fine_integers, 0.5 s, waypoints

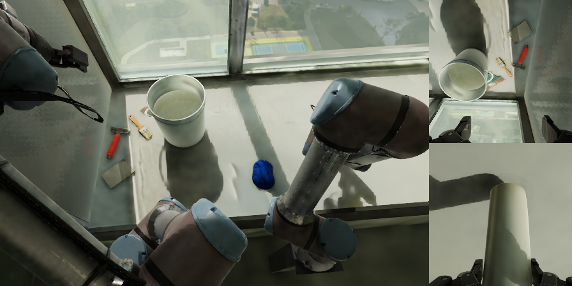R 441 -557 150, 15 -66 -74, 98 22 0, 61. L 380 371 676, 48 0 -88, -2 100 -1, 88. Camera -93 43 1121, 48 -2 -88, -7 -100 -2
44134,-55714,14955,15592,19464,-6061,6135,38037,37096,67625,-300,26377,-45,8759

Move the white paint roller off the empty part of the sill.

40282,-57656,14515,14633,17643,-7690,3517,38036,37096,67626,-300,26377,-45,8760
